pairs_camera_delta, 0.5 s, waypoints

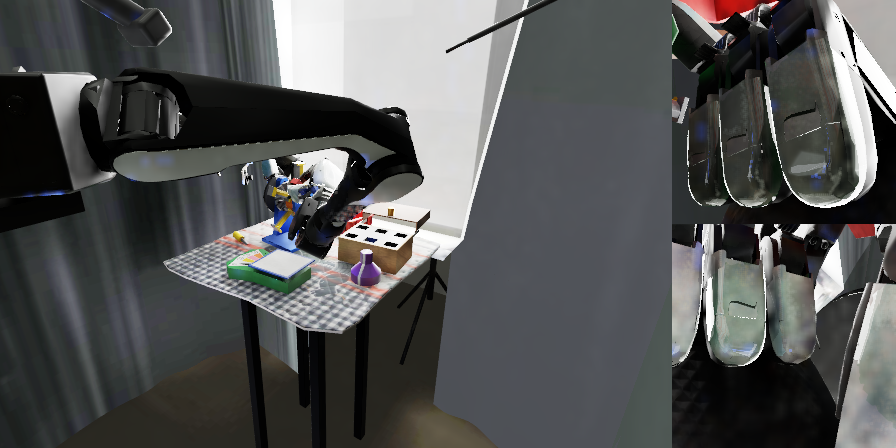R -95 -94 920, -80 -50 33, -60 66 -46, 14, tips 52 93 64, 58 56 70, 21 78 1, 33 77 -15, 45 76 -30. L -138 -90 1067, 48 76 -43, 71 -5 71, 12, tips 29 -98 67, 31 -62 74, 12 -85 1, 27 -83 -11, 43 -81 -24. Camera 416, 0 -93 -37

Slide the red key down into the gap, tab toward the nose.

R: position x=+5 y=+8 z=+8 rotation rx=-1.7 ry=-0.9 rz=+0.9 grip=-14 thumb thumb_x=+0 thumb_y=+0 thumb_z=+0 index index_x=+0 index_y=+0 index_z=+0 ring ring_x=+0 ring_y=+0 ring_z=+0 | L: position x=-1 y=-1 z=+2 rotation rx=+0.4 ry=+0.2 rz=+0.2 grip=-12 thumb thumb_x=+0 thumb_y=+0 thumb_z=+0 index index_x=+0 index_y=-1 index_z=+0 little little_x=+0 little_y=+0 little_z=+0
